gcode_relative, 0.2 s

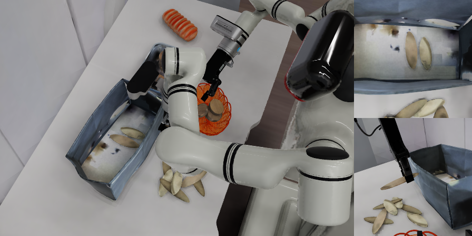R 347 -136 103, 28 86 -43, 90 -38 -19, 61. L 363 29 139, 10 -4 -99, -12 -99 2, 27. Camera 98 595 1227, 20 -47 -86, -92 -39 0

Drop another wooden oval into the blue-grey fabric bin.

T2 G91 G1 X48.5 Y19.7 Z26.8 A1.2 B-3.5 C-9.8 S19.9
